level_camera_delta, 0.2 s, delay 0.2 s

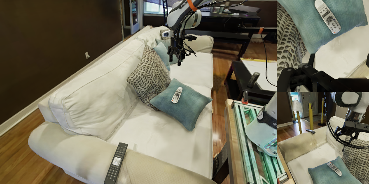R 234 422 861, 4 99 -12, 38 -12 -92, 85. Camera 844, -1 60 80, 100 1 0

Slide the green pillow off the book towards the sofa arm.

R573602614505476509500
